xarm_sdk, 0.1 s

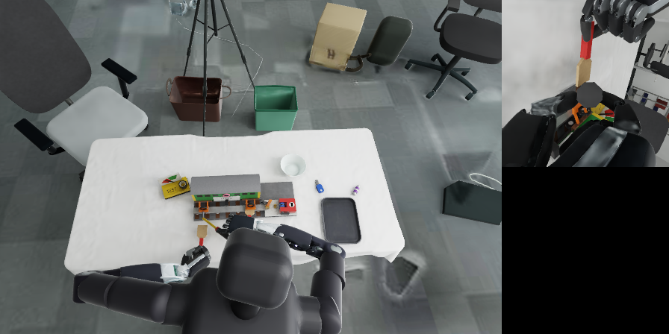R 264 106 109, 7 81 -59, -13 59 80, 19, tips 17 20 127, 21 70 146, 6 39 86, -11 34 83, -29 33 81. L 209 185 52, 85 4 -53, 4 -100 -1, 13, tips -35 16 128, -32 63 143, -11 34 85, 6 36 82, 22 39 80. Camera -10 -12 1197, 46 2 -89, 7 -100 2
right.set_servo_cartesian([263.7, 106.1, 108.7, 126.5, 8.5, -178.7])
right.set_gripper_position(162)
right.move_thumb(16.8, 20.1, 127.3)
right.move_index(20.9, 70.3, 146.3)
right.move_middle(5.8, 38.5, 86.4)
right.move_ring(-11.3, 34.4, 82.8)
right.move_little(-28.5, 32.6, 80.7)
left.set_servo_cartesian([208.7, 184.7, 52.4, -179.2, -57.9, 1.9])
left.set_gripper_position(111)
left.move_thumb(-34.6, 15.8, 128.3)
left.move_index(-31.6, 62.7, 143.3)
left.move_middle(-11.5, 34.3, 84.6)
left.move_ring(6.1, 36.2, 82.4)
left.move_little(22.0, 38.5, 79.6)

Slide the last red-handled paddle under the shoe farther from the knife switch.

right.set_servo_cartesian([279.1, 108.0, 110.8, 126.3, 8.5, -178.8])
right.set_gripper_position(0)
right.move_thumb(16.8, 19.5, 127.3)
right.move_index(20.9, 70.6, 146.3)
left.set_servo_cartesian([208.8, 184.6, 52.5, -179.3, -57.9, 1.9])
left.set_gripper_position(0)
left.move_thumb(-34.5, 15.6, 128.3)
left.move_ring(6.1, 36.2, 82.3)
